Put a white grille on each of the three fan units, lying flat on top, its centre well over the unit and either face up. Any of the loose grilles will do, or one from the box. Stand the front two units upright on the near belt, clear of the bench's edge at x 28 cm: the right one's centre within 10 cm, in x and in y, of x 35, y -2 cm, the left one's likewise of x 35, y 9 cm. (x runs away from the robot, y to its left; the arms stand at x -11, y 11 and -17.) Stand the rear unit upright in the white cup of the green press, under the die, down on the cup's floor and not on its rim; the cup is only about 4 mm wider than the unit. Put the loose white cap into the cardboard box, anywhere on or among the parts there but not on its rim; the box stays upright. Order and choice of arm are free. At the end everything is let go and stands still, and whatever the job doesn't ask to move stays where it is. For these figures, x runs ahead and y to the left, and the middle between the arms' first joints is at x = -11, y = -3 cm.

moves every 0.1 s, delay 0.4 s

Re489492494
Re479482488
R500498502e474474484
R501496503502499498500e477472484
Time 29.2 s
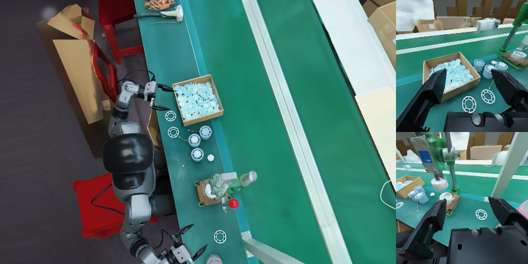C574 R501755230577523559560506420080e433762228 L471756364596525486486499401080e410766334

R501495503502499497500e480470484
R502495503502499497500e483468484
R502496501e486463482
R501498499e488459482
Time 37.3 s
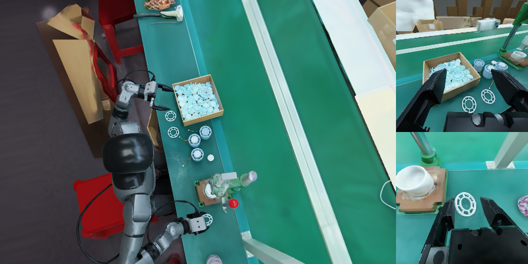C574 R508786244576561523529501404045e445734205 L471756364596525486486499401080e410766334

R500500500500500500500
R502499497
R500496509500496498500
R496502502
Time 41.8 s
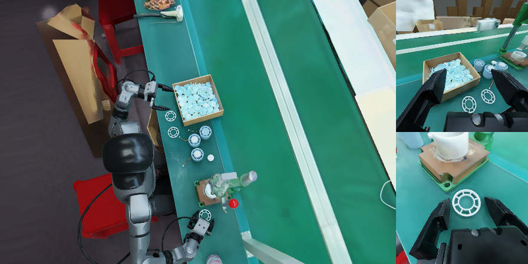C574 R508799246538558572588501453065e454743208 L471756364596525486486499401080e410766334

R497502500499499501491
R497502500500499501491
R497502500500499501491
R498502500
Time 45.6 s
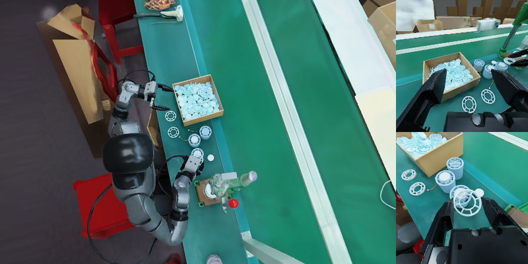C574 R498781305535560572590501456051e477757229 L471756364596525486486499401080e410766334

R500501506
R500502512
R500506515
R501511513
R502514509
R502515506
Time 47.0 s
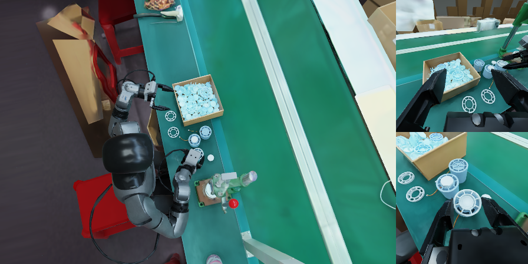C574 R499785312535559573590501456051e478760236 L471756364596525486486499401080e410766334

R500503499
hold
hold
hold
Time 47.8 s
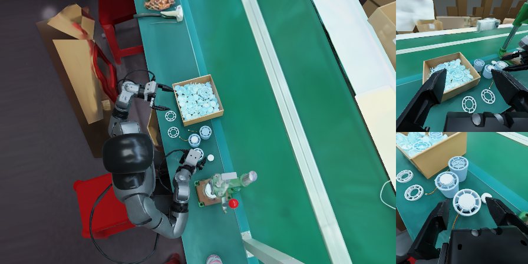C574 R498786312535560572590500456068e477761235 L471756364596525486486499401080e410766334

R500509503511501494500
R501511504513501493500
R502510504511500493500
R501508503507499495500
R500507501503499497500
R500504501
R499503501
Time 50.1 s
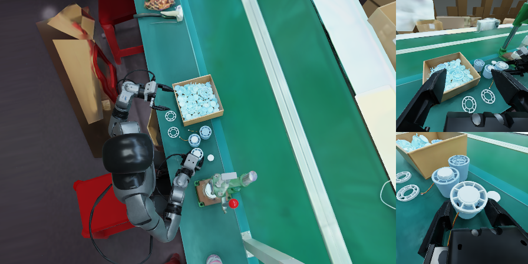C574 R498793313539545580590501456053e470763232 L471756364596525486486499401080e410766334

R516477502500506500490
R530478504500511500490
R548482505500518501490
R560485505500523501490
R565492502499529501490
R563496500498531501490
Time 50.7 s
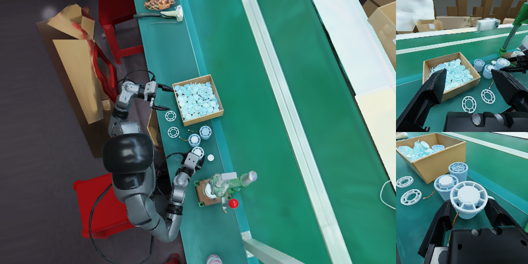C574 R501787314542545579588500453053e472763233 L471756364596525486486499401080e410766334

R557502496498532501490
R554506492498533501490
R556512485498529500490
R560515482498524499490
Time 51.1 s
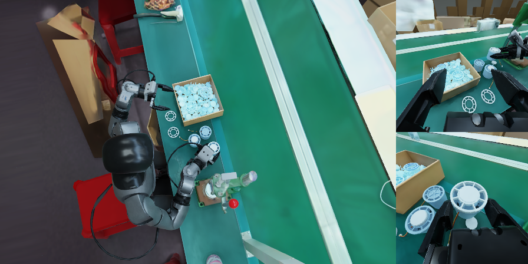C574 R519781318561544566573501432053e476764245 L471756364596525486486499401080e410766334

R552520481498516498490
R540522486499510499490
R524520491500505499490
R513517496
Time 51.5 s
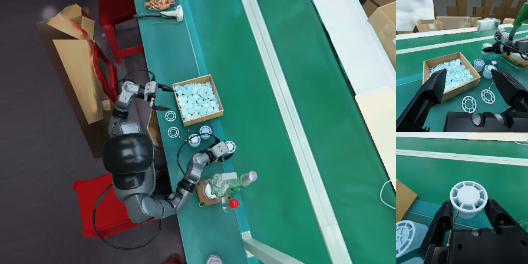C574 R537783317579546541545501411053e479762258 L471756364596525486486499401080e410766334

R506511498
R504505500
R504500501499499497490
R503498503
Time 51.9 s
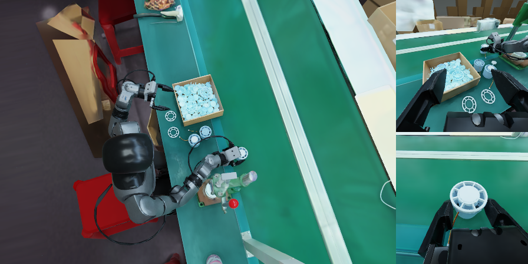C574 R549792312583547530534501406053e482758264 L471756364596525486486499401080e410766334

R503496503
R502496503
R502496503499499498519
R502496503499499498519
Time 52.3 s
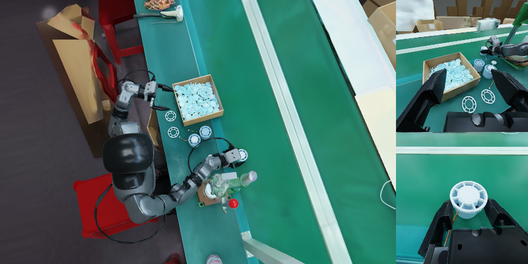C574 R550796312583547530533501406053e481758265 L471756364596525486486499401080e410766334

R502495502499499498514
R502495503
R501496503
R501497501
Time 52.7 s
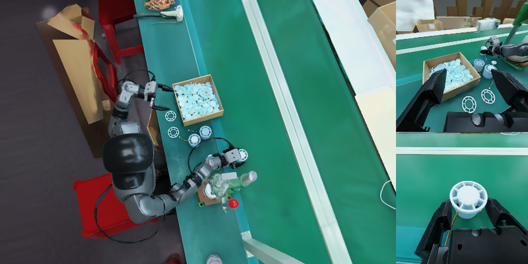C574 R550796312583546530533501406064e481758266 L471756364596525486486499401080e410766334

hold
hold
hold
hold
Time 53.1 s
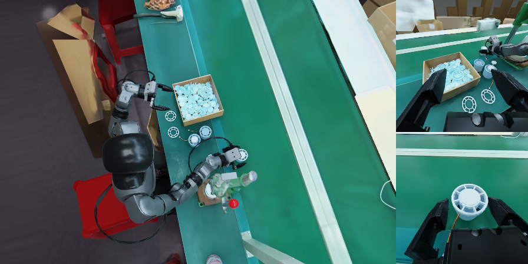C574 R550795312584545530534500406072e482758266 L471756364596525486486499401080e410766334

hold
Le488492500
Le476482500
L501498499e470475501
L503497499e472472503
L502498500e473468504
Le473463505
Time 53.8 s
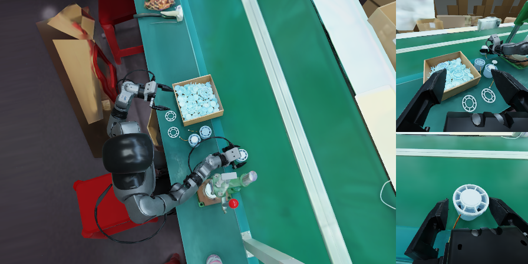C574 R550795313584545531535500406072e482758266 L470757364596527487487499401080e408764334

L499498502e475459507
L499498502e478455508
L499499503498497499500e482454510
L499499503498497499500e487452512
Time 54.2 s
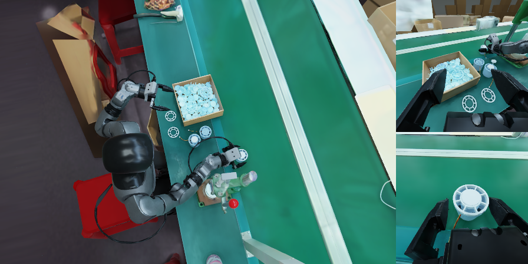C574 R550795313584545531535500406072e482758266 L471757363595526485484501401080e399756335

L499500503498497499500e492460511
L499500503
L498501503
L498503502
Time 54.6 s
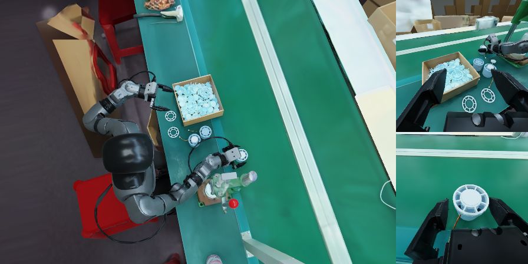C574 R550795313584545531535500406072e482758266 L471756363595526485484501401080e393744337

L498503501
L499501501
hold
hold
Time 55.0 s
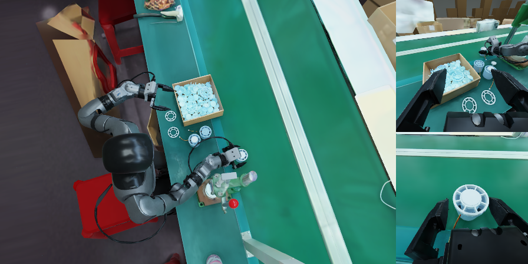C574 R550795313584545531535500406072e482758266 L471756363596524486486500401080e391737339

hold
hold
hold
R499499499 L498508499501500504500
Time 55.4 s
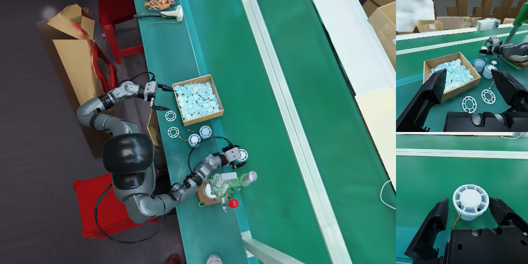C574 R550795313584545531535500406072e482758266 L471756364596525487486500401080e391735340

R497498499 L497516499501500507500
R491493498 L494532497503500513500
R487489496 L492543496503500518500
R477484493 L490554495503499522483
R469482491502497500500 L489559494504499524483
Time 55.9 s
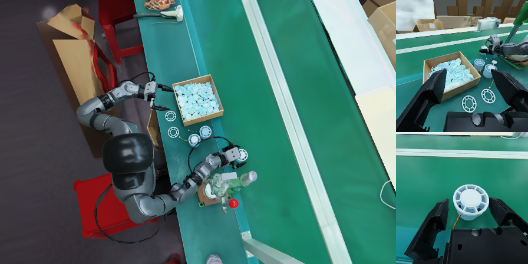C574 R550794313584545531535500406072e481758265 L470757364596526487487500401080e391735340

R456483492503493500500 L488557495503499523490
R448484493503489500500 L489551495503499521500
R440485496503485501500 L492540497502499515500
R436485497502483501500 L494532497502500511500
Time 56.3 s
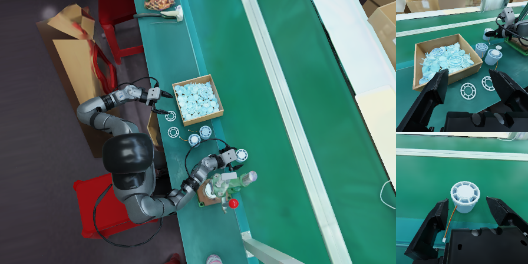C574 R545792309584545530534498406072e478762259 L468772363588546489488500401068e392734341

R434484494502482502500 L496519499501500506500
R434484491502482502500 L497510499501500504500
R441482479503482502500 L498504500
R447481469503483501500 L499502499
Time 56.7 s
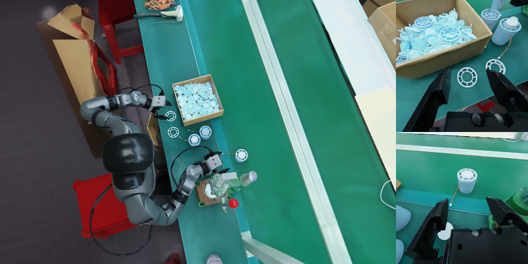C574 R527788304580545540546499411072e469767245 L466788361577563491489500401063e394735344

R462480458505487501500
R476476453507491500500
R492475450507496498500
R501472451508498495500
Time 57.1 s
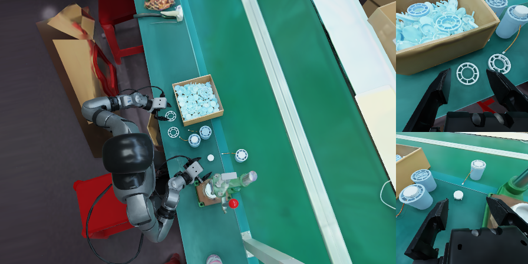C574 R505784297569547555563499422072e459764229 L465791361574566492490499400063e395736345

R510471450509501494500e485433479
R514474446507503493500e492438488
R518472443508506492500
R520470439508509491500
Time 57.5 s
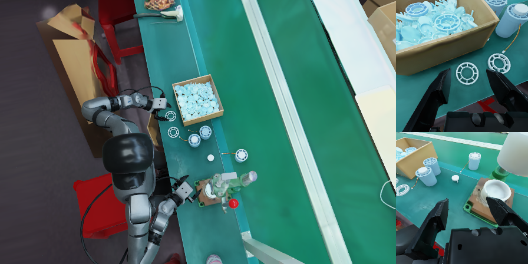C574 R495779278561548563571503430072e449744209 L465791361574567492489500401063e395736345

R520465435508511489500
R518462433507512489500
R513462440505510490500
R508465447503508492500
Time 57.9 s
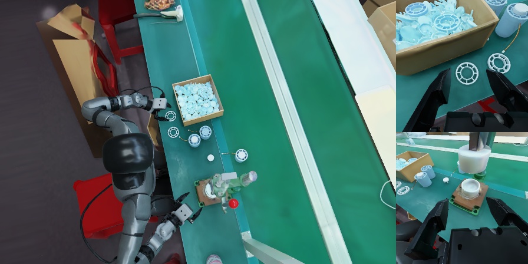C574 R497772259565541565569506427072e444723204 L465791361574567492489500401063e395736345

R504473461502504494500
R503480470500503495500
R502489481499502498500
R501495486498503499500
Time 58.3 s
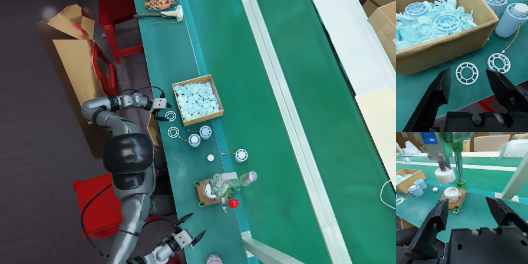C574 R500762239574529560561507421072e439714205 L465791361574567492489500401063e395736345

R502499490498502500500
R501500491
R501500490498503500500
R502500490498503500500
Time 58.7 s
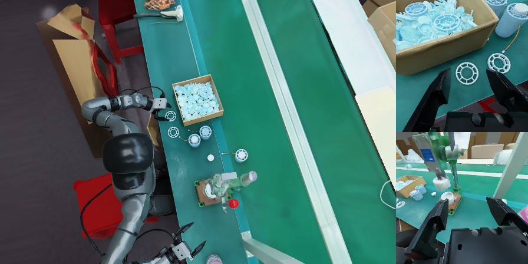C574 R500755232576524560561507421072e436711206 L465791361574567492489500401063e395736345

R501500493
R501500495
hold
hold
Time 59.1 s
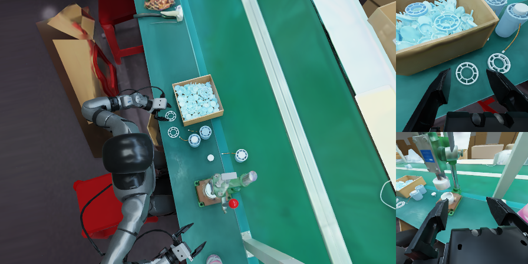C574 R501755232576524560560506421072e436711206 L465791361574567492489500401063e395736345

hold
hold
L501506500
L502513500
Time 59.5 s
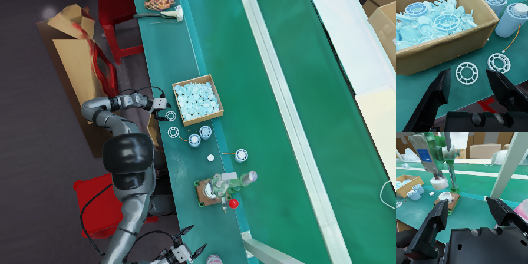C574 R501755230577525559559506420072e436710206 L465791361574567492489500401063e395737345

L502519501
L500521501
L499518501
L498515500
L498509500
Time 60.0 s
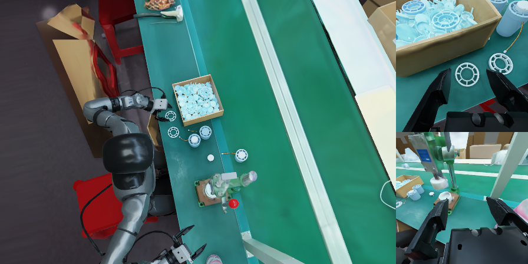C574 R501755230577525558559506420072e436710206 L466794361574567492489500401063e395739345

L499506500
L497504500
L496503500
L496503500500500502479
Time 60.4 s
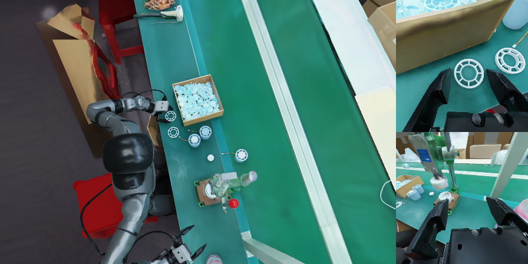C574 R501755230577525558559506420072e436710206 L466799361574566492489500401063e397742345

L496503500500500502479
L496503501500500502489
L496503501500500502492
L496503501500500502492
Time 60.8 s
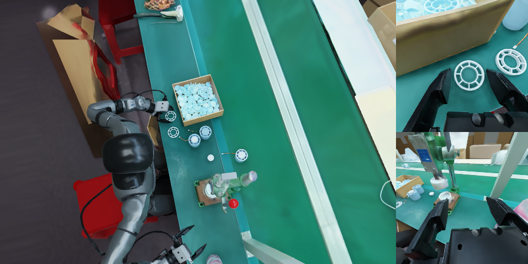C574 R501755230577525558559506420072e436710206 L467799361575565492489501401058e397743345

L497503501500500502492
L497502501
L497502501
L497502501
L498502500
L498501500
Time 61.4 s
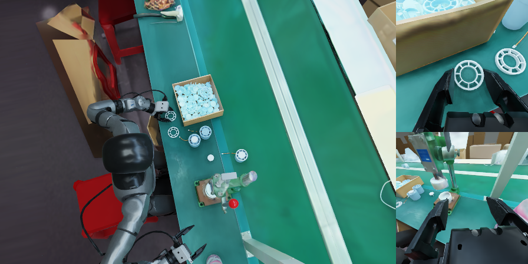C574 R501755230577525558559506420072e436710206 L467799361575566491488501401051e397743345

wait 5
L500493496
L501484493500502500490
L508472475499508499490
L518461460499513496490
L530457445499519493490
L533460438499522493490
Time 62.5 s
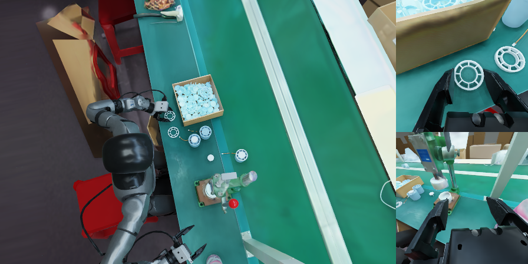C574 R501755230577525558559506420072e436710206 L465799360573568492488501401051e397741345

L542467444499518494490
L548473453498511495490
L547482470497500497490
L538491482496492500490e546511524
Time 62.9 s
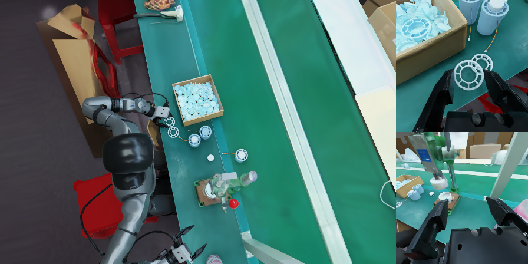C574 R501755230577525558559506420072e436710206 L467790347568571480472500404051e397735348

L528496491496492501490e535504517
L521498495496496501490
L512497496496498499490
L507496496497499498490
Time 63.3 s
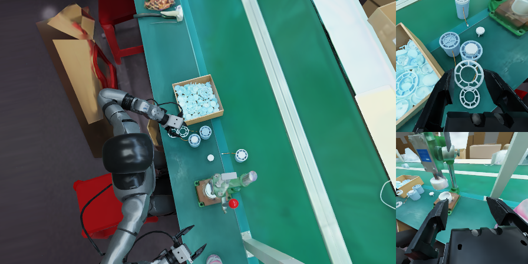C574 R501755230577525558559506420072e436710206 L484782335569568475462504407051e410738359

L505493496497500497490
L507491495497500496490
L508491495498500496490
L509490495498501495490
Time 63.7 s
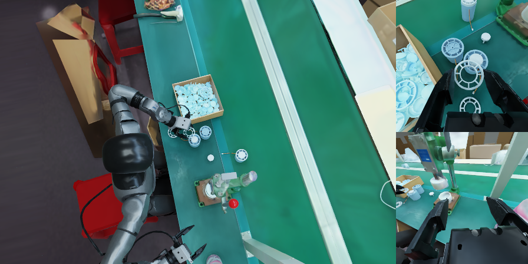C574 R501755230577525558559506420072e436710206 L490783335568570478467502406051e419739363

L505493496498501496490
L503495497
L503496498
L503497500
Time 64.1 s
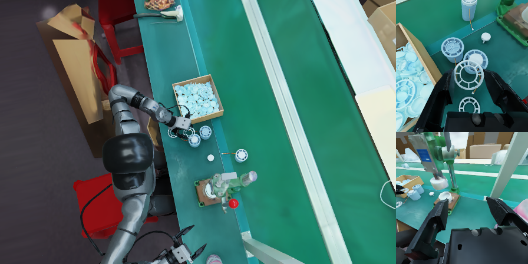C574 R501755230577525558559506420072e436710206 L490783334568569477468501405051e419739363

hold
hold
hold
hold
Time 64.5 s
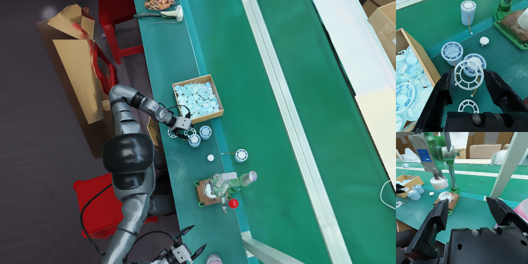C574 R501755230577525558559506420072e436710206 L491781334570567476468500405051e419739363

hold
L504501495500496500490
L508502490500493500490
L506507485499491502490
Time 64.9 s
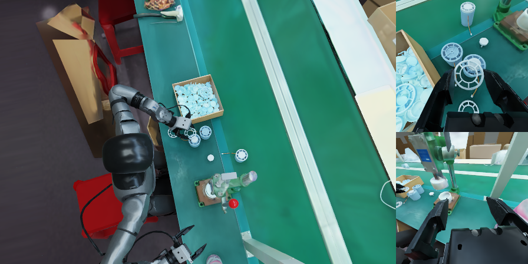C574 R501755230577525558559506420072e436710206 L491781334570567476467500406051e419740363

L502513484499492505490
L500515487500494505490
L499515489500496504490
L497515495500497504490
L498512497
